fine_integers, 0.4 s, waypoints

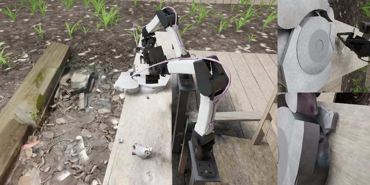R 268 -448 63, 33 77 -55, 21 -63 -75, 89. L 244 -96 218, 32 -76 -57, 6 -58 81, 89. Camera 260 964 894, 2 -79 -61, -100 -3 0
26825,-44826,6251,-21923,-556,-5002,8869,24350,-9618,21819,21767,2444,3199,8927

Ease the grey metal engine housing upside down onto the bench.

23641,-43270,8371,-21149,679,-3112,8956,24350,-9618,21819,21767,2444,3199,8960
